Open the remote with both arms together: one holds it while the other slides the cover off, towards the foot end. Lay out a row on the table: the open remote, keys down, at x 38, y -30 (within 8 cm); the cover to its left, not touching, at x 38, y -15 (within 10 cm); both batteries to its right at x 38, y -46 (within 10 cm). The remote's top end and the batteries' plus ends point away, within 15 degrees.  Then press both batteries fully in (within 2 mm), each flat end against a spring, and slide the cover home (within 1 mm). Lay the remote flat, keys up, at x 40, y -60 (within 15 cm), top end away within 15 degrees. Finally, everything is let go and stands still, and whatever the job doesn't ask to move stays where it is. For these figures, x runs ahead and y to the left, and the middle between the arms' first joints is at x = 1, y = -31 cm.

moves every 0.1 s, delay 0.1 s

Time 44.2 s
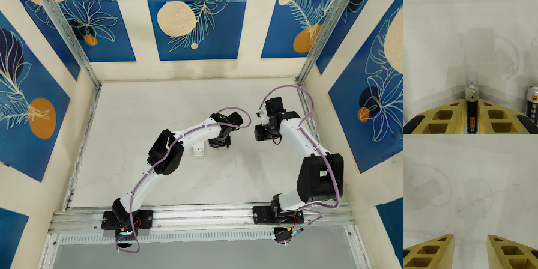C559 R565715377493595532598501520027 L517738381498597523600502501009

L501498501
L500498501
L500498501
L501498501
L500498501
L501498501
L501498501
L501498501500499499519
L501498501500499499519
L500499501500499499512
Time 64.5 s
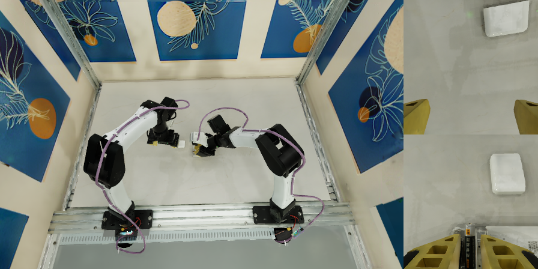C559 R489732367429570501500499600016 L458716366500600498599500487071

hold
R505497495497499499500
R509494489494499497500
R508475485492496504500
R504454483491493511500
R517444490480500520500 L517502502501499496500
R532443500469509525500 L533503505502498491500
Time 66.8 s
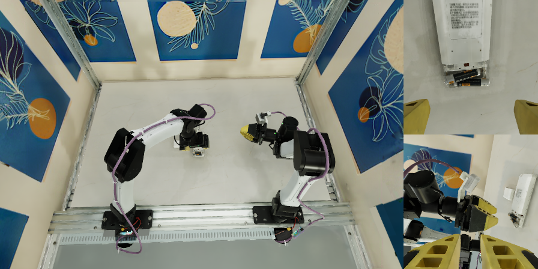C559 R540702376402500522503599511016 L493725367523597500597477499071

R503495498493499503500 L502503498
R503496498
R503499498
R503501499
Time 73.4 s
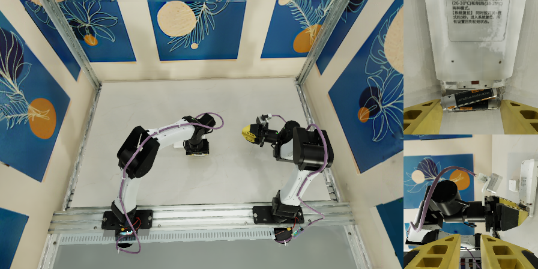C559 R541702376402499521498600499016 L494737366509600502600491500048

L499501498
L499501498
L499501498
L499501498
L499501498
L500501498
L500501498
L500501498
L499501498
L499501498499500500514
L500501498499500500507
hold
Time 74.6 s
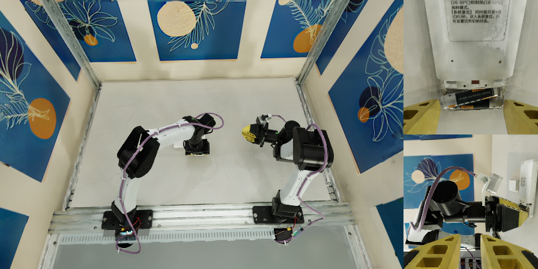C559 R541702376402499521498600499016 L494737365508600501600492500055

L502500501
L502499502
L502499503
L502499503
L502491502
L502483502
L503480504502500504500
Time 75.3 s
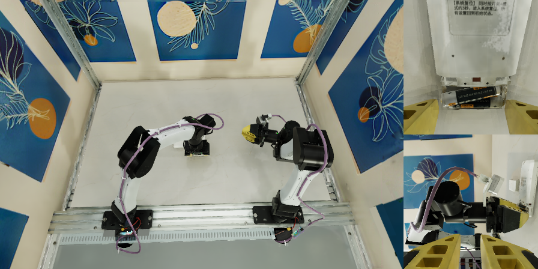C559 R541702376402499521498600499016 L494737365507600500600493500055

L504477507502500508500
L505479510503501513500
L500489509502500518500
L493495506501499522500
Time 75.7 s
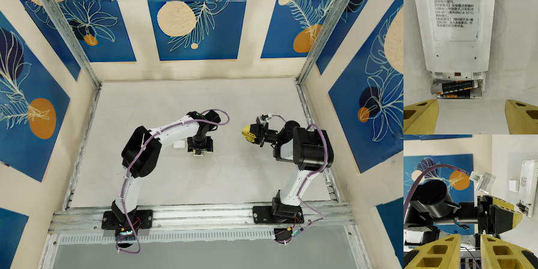C559 R541702376402499521498600499016 L498732367503600501600497497055

L489495506501499524500
L487493504502499518500
L486492502502498513500
L485492500502498509500
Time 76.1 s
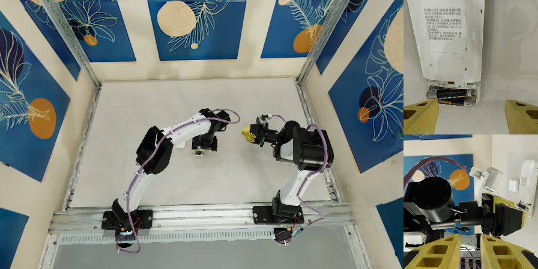C559 R541702376402499521498600499016 L499733368488599500599512496055

L490493503502498506500
L493493505503499505500
L495494505503499504500
L496495504503499503500
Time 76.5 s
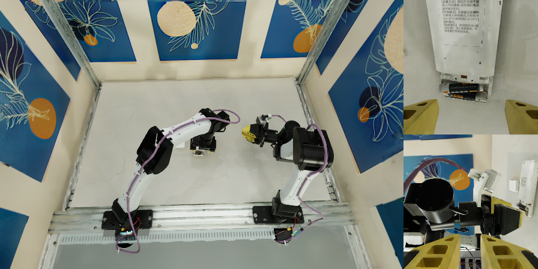C559 R541702376402499521498600499016 L497731368483599500599517497055

L496498502
L498500501
hold
hold
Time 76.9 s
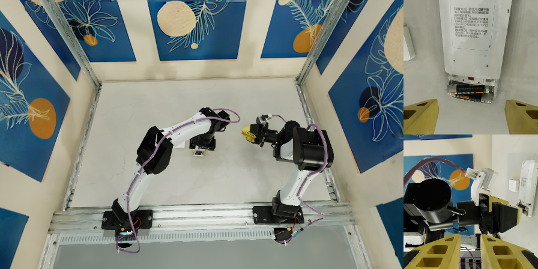C559 R541702376402499521498600499016 L495731369481598502598519498055

hold
hold
L500504500499502500517
L499508500499503501517
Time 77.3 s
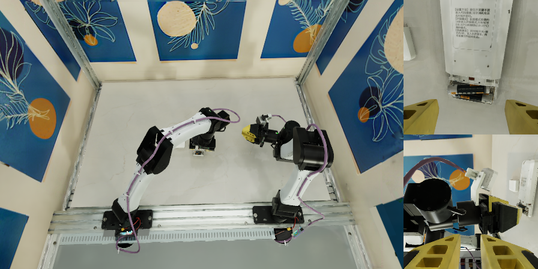C559 R541702376402499521498600499016 L495731369480598502598520498059

L498510500499504501509
L497512500499504501500
L498511500500505500500
L498513501500504500500
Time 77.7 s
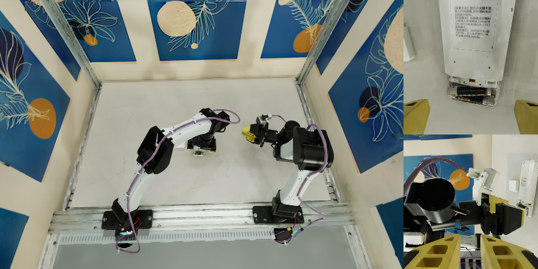C559 R541702376402499521498600499016 L495732369479598502598521498071

L500513502500504500500
L501510503501503499500
L501510502500503499500
L500508501500503499500
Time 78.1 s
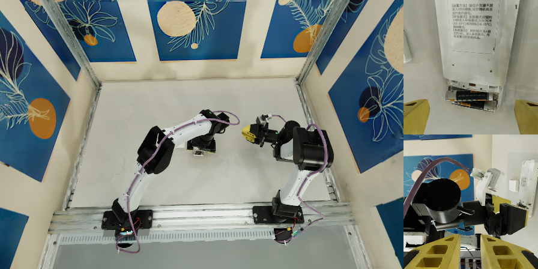C559 R541702376402499521498600499016 L494734368479598502598521497071

L500507501500503499500
L500507501500503499500
L500507501500503499500
L500504502
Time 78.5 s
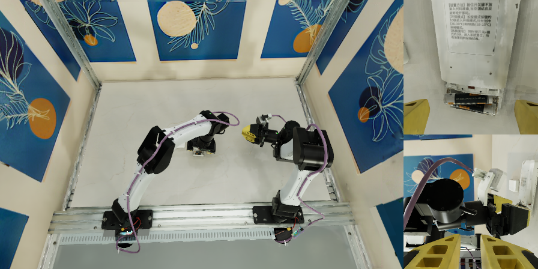C559 R541702376402499521498600499016 L494735368479598502598521496071

L501501502
hold
hold
hold
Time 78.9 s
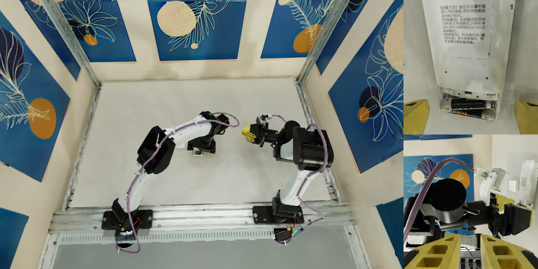C559 R541702376402499521498600499016 L495736369480598502598521494071

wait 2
L500499499500500500495
L500499499500500500495
L500499500500500500494
L500498500500500500494
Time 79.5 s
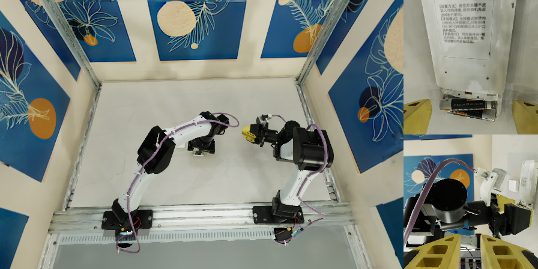C559 R541702376402499521498600499016 L495736369479598502598521494067

L500498500500500500494
L500498500500500500494
L500498500500500500494
L500498500500500500494
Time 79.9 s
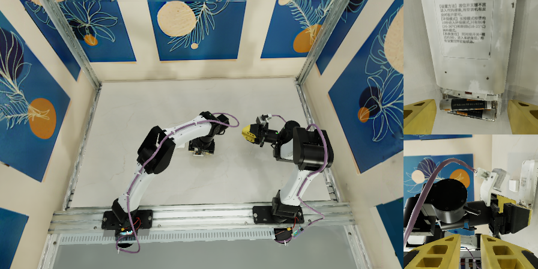C559 R541702376402499521498600499016 L495736369479598502598521494058

L500498500500500500494
L500498500500500500494
L500498500500500500494
L500498500500500500494
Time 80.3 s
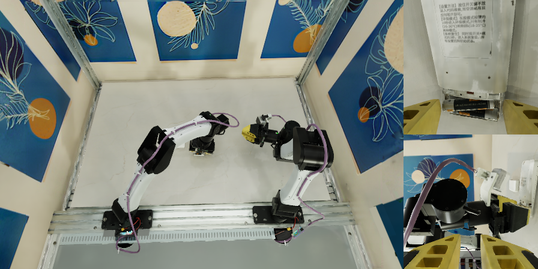C559 R541702376402499521498600499016 L495736369479598502598521494051

L500498500500500500494
L500498500500500500494
L500498500500500500495
L500499500500500500495
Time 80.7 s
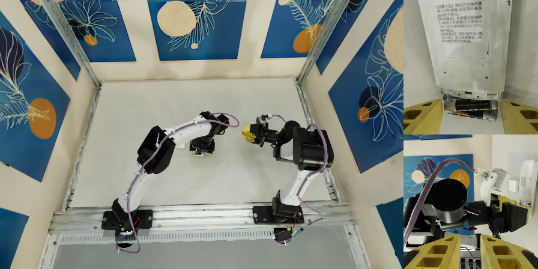C559 R541702376402499521498600499016 L495736369479598502598521494048

L500499500500500497507
L500500500500500494500
L501501500499500491500
L501502500499500488500
